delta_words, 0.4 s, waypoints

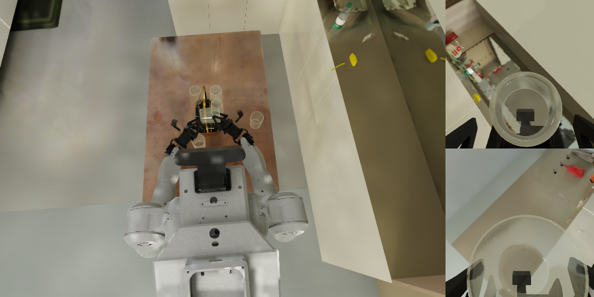R -44 1076 534, -76 -45 47, -6 77 64, 78. L -120 1089 512, 65 -44 61, 7 -77 -63, 89. Camera 1410, 0 95 32, 100 1 0

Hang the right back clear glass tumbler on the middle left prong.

R right 0 close 14 L right 22 up 19 away 19 tipaway 0 close 32
